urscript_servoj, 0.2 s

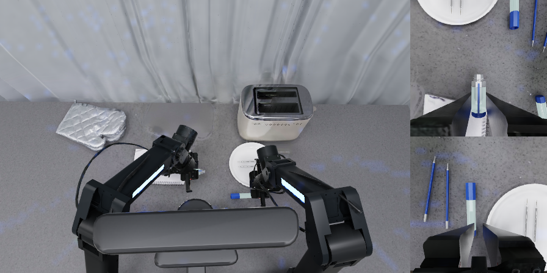R joints 6 104 52 -30 -11 98, 306 -186 61, 8 20 -98, 100 -4 7, 13. L joints -29 120 86 -43 12 -119, 368 8 105, 5 -28 -96, -100 1 -6, 18. Camera 70 -19 929, 47 -1 -89, -6 -100 -2
servoj([0.1066, 1.8141, 0.9124, -0.5255, -0.1872, 1.7160]) # right
rq_move(215) # right
servoj([-0.4992, 2.1012, 1.5021, -0.7585, 0.2043, -2.0688]) # left
rq_move(200) # left

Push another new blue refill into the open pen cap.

servoj([0.1913, 1.7539, 0.8422, -0.5436, -0.1453, 1.8262]) # right
rq_move(216) # right
rq_move(255) # left
